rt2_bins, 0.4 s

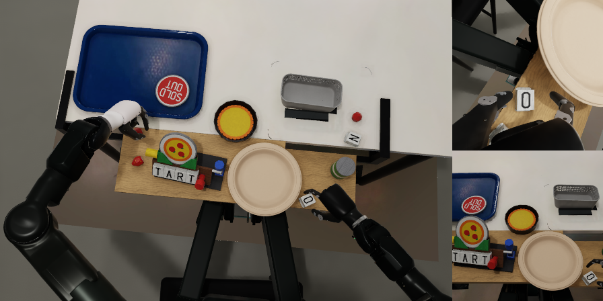R 360 -186 8, -2 51 -86, 83 48 27, 53, tips -1 92 185, 1 156 181, -8 100 123, -30 101 120, -51 110 120. L 498 314 136, -27 -48 -83, 96 -8 -27, 19, tips 12 112 182, 12 147 184, 14 106 127, 37 110 123, 59 116 121. Camera 226 54 1233, 22 2 -98, 9 -100 0

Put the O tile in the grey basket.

0 135 122 112 118 166 126 44 128 128 128 128 128 128 128 128 128 128 128 128 128 128 128 128 128 128 128 128 128 168 128 128 128 128 128 128 128 128 128 128 128 128 128 128 128
